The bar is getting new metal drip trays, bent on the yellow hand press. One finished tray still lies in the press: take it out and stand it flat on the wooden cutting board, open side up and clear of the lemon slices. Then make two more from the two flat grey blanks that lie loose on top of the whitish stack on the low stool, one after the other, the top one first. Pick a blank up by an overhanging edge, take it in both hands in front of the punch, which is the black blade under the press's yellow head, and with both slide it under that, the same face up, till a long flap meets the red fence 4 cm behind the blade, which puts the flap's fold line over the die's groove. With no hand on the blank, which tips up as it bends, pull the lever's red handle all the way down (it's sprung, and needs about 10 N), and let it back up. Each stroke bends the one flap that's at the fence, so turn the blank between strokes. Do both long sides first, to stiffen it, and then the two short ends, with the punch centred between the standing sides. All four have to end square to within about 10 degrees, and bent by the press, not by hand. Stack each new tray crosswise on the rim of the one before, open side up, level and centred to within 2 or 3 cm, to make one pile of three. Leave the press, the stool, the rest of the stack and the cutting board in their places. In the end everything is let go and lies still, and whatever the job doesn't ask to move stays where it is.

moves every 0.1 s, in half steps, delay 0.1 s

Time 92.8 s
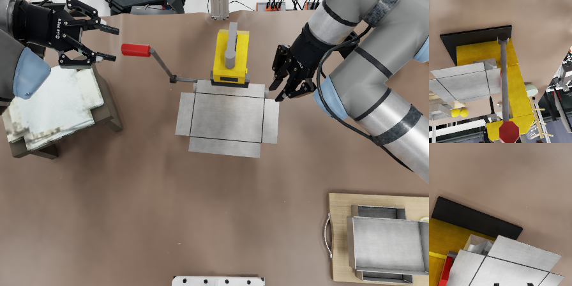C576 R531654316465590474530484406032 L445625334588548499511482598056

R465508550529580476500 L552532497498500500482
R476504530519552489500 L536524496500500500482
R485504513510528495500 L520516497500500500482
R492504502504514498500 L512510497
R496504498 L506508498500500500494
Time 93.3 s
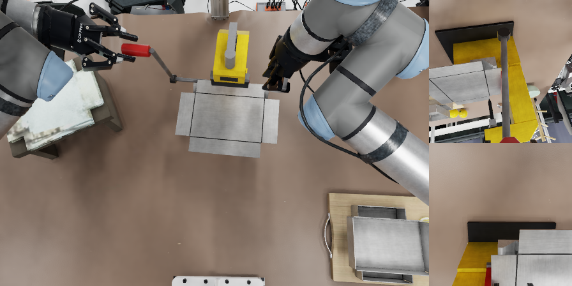C576 R526655323472596500490497401032 L452629334588548498511483598041

R496504496 L504506498
R498504494 L504506498
R498504496 L502504498
R500502496
hold
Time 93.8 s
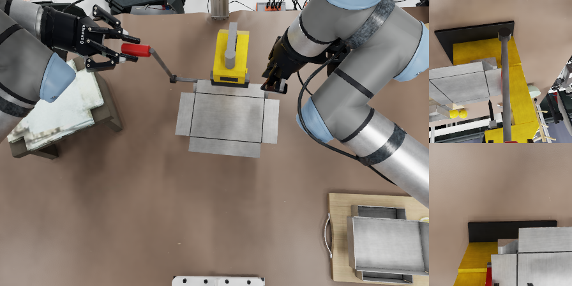C576 R526655323473596501488497401032 L453630334588548498511483598038

hold
hold
hold
hold
L495506478512500501492
L493512456526498502492
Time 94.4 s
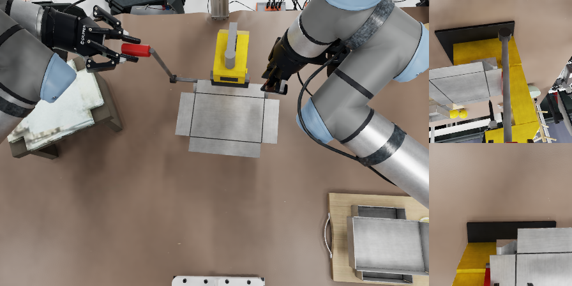C576 R526656323473596500488497401032 L453630333588548498511483598038

L487526423549496507492
L484540397567494510490
L481550389573490516500
L481554389575488519500
L482554405567486522500
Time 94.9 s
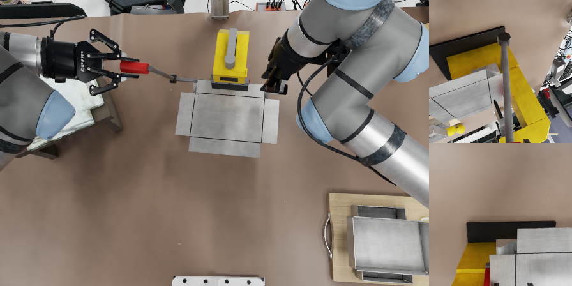C576 R526656323473596500488497401032 L452634323586549513510459591030

L483552419559484520500
L483558425557480523500
L483566427559476522500
L483582425569470522500
L483596419575466521500
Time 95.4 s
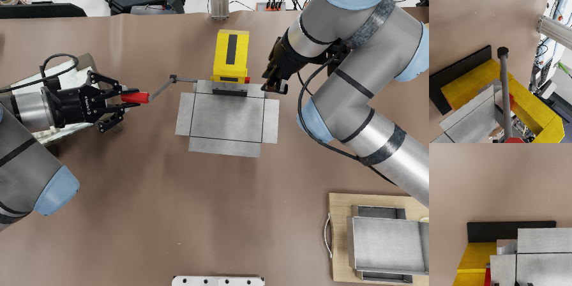C576 R526655323473596500488497401032 L450643310579549538507432573029

L483612423581466517500
L483622425585466515500
L486628435585470509500
L487630445584476503500
L489622457574482499500
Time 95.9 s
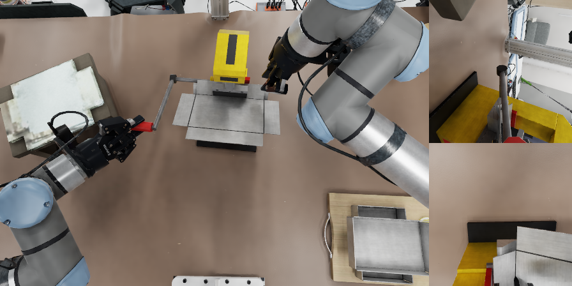C576 R526655323473596500488497401032 L449661300566528570503406535029

L488610467564488496500
L491586477548494497500
L491562485534496498500
L491534491516498499500
L492514495504498502500
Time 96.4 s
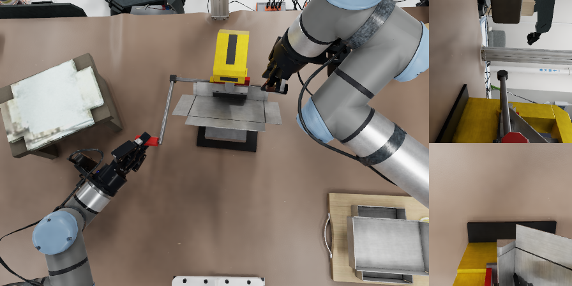C576 R526655323473596500488497401032 L448673296563507578500400509029

L492474500480500503500
L492440506460502504500
L495392522430510506500
L496350538408518504500
L498334558394530498500
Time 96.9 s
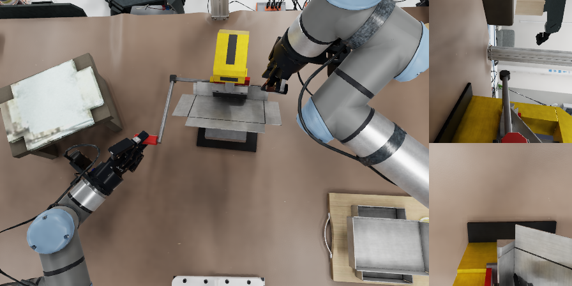C576 R526655323473596500488497401032 L448666297565521573503403525029

L497328574383538491500
L500336596379542481500
L503342618374546474500
L509358644370542468500
L512368668366538466500
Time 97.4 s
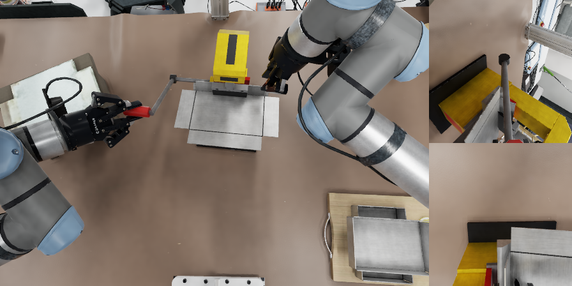C576 R526655323473596500488497401032 L450646308578546543506427568028

L510392664378528473500
L505414652393520483500
L497444610425512493500
L494466572454508499500
L494482540476504501500
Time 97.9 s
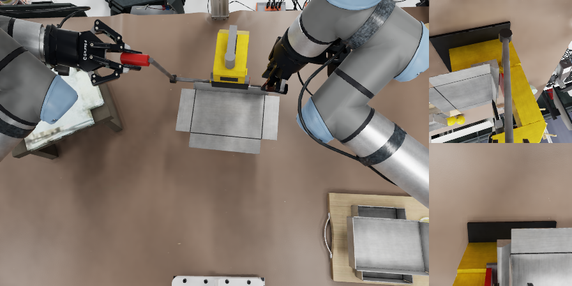C576 R526655323473596500488497401032 L453632330588547503510475596028

L495490522488502501500
L497494512
L498496506
L498496504
hold
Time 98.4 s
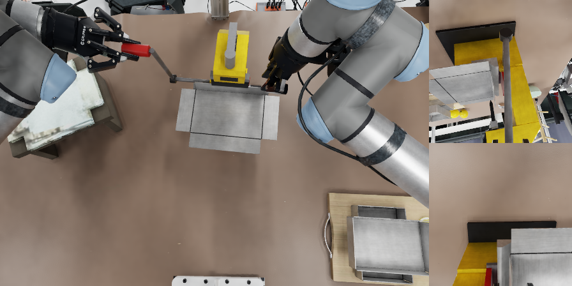C576 R526655323473596500488497401032 L453630333588548498512483598028

hold
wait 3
R496510500
R494520500
R490536501
R484550501
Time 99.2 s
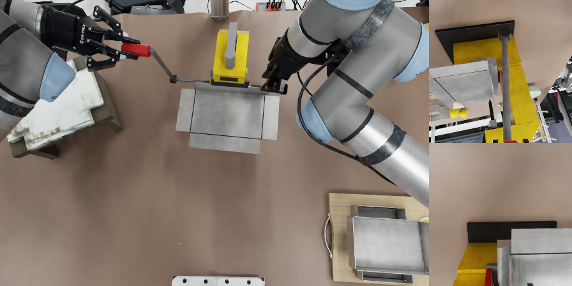C576 R526656323473596500488497401032 L453630334588548498511483598028

R482560499
R480566499
R482560499
R484552499
R490536501
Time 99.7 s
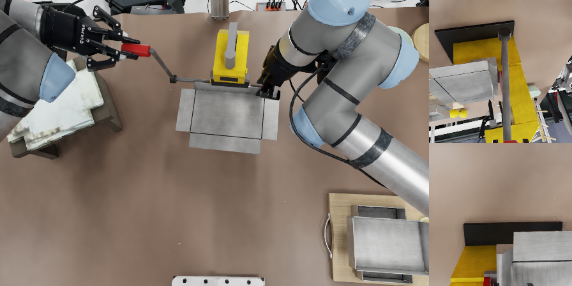C576 R523665323473596500488497401032 L452630334588548498511483598028

R494522500
R496510500500498500468
R498504500500498500468
R498500500500498500468
R500500498
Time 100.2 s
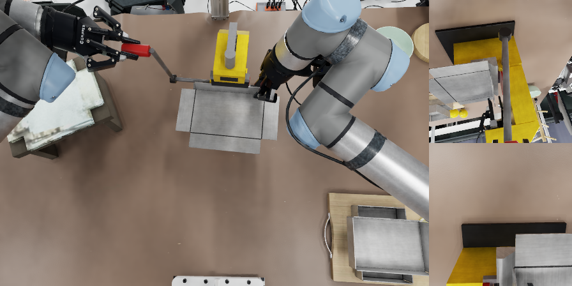C576 R522668323473596500489497401023 L453630334588548498511483598028

R500500498500500500477
R500500498500500500493
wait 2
R500496494500500504500
R499494488498500508497
R498488462499508512497
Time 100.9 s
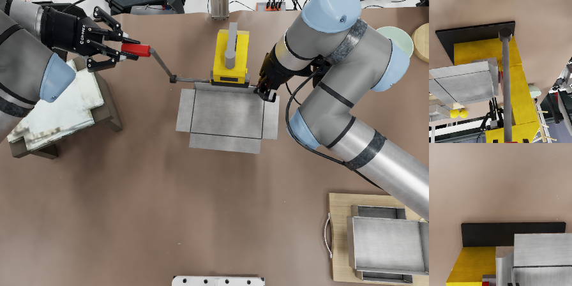C576 R522668323472596500489497401003 L453630334588548498511483598028

R498484438497514514497
R502484406499534512497
R507488379498550508497
R512492363500574504497
R515494353500594502497
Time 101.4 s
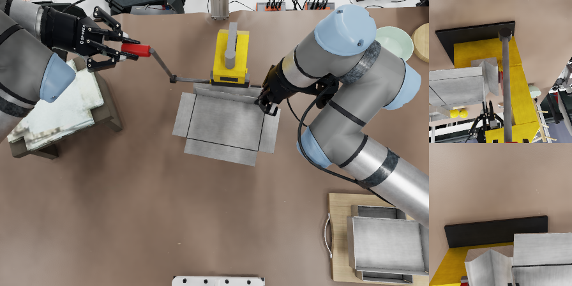C576 R522666312467594503477495403003 L453630334588548498511483598028

R511496353500612502497
R505496355500626502497
R489496360502640502497
R478496367502650502497
R460494376502656502497
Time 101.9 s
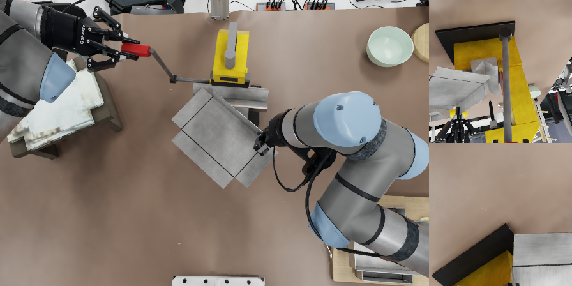C576 R523666290475595520427495432003 L453630334588548498511483598028

R447494385502658502497
R426494400502658500497
R411494413504658500497
R396494432504660500497
R387496449504660500497
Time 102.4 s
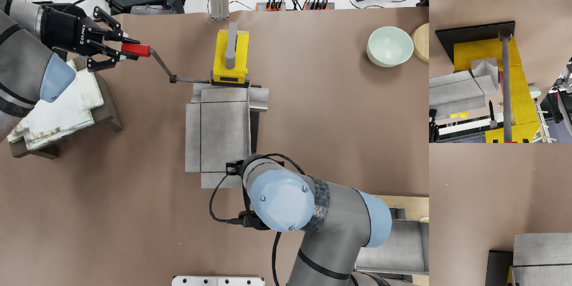C576 R513666273501595532401496515003 L453630334588548498511483598028

R378494473504662500497
R373494494502664498497
R377494524502660498497
R381494547502656498497
R397492580502646498497
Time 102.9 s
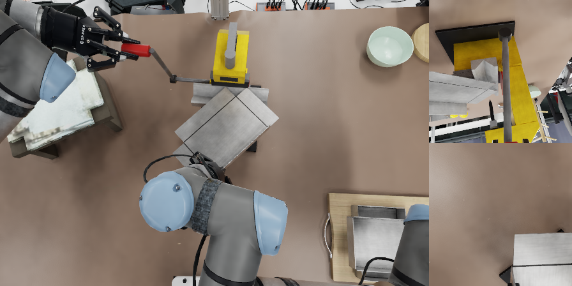C576 R494666271525594521445496584003 L453630334588548498511483598028

R410492606502638498497
R433494610500612500497
R451496609500590500497
R472498592498560504497
R487502575496536504497
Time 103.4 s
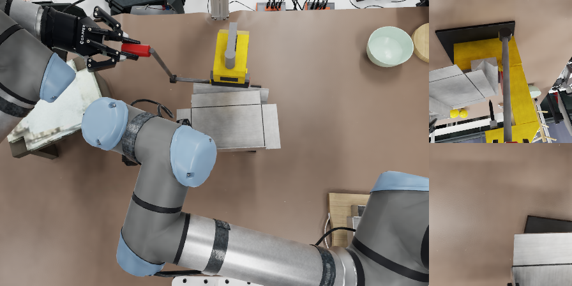C576 R484666284533594504500496600003 L453630334588548498511483598028

R496502558496520506497
R499504544496510506497
R500502530498504504497
R499500520
R501498514
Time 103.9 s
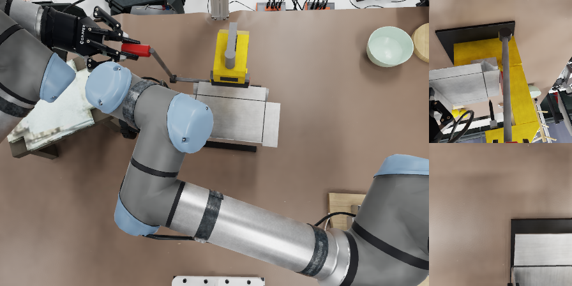C576 R482667292531595498512498599003 L453630334588548498511483598028

R501498510
R500498508
R500498506
R500498504
hold
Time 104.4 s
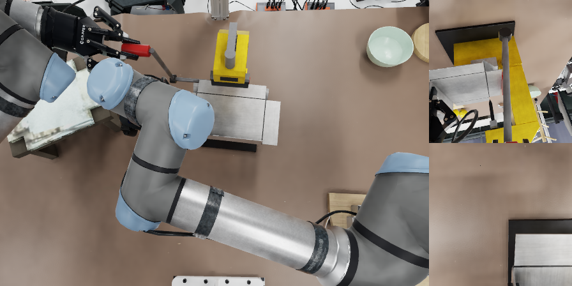C576 R482667293531595498512498599003 L453630334588548498511483598028

hold
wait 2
R500500498500500500529
R500500498500500500529
R496486500500500500529
R490470501500500500529
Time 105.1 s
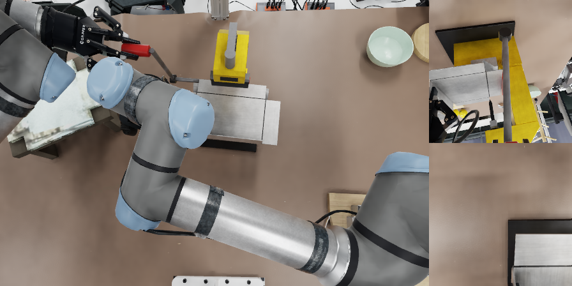C576 R482667293531595498512498599006 L453630334588548498511483598028

R494448492500500504522
R499430486501500510506
R534434462500500528500
R568442440501500544500
R594464426501498552500
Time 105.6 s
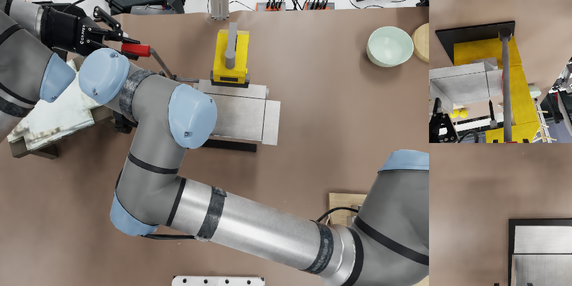C576 R482659292526597499512498599032 L453630334588548498511483598028

R607478419501498556500
R586488435503498542500
R561492454502500530500
R536496472501500516500
R519498485498500508500
